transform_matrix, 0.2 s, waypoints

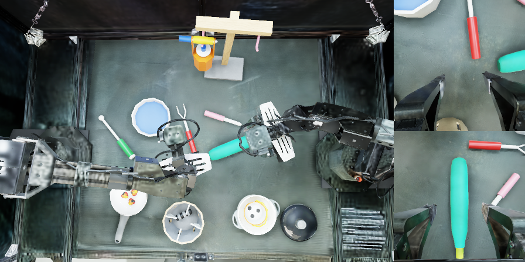R 52 -141 133, -19 50 -85, 93 36 1, 59. L -5 53 96, 26 4 -96, 22 -98 2, 50. Camera -3 -5 843, 11 3 -99, 1 -100 -3
right matrix: -0.312 0.931 -0.189 0.052 0.786 0.365 0.499 -0.141 0.534 0.008 -0.846 0.133; gripper: 0.059
left matrix: 0.939 0.220 0.265 -0.005 0.218 -0.975 0.037 0.053 0.266 0.023 -0.964 0.096; gripper: 0.050

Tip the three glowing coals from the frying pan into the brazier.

right matrix: -0.312 0.931 -0.189 0.051 0.786 0.365 0.499 -0.141 0.534 0.008 -0.846 0.133
left matrix: 0.953 0.180 0.243 -0.039 0.179 -0.983 0.026 0.067 0.244 0.019 -0.970 0.104
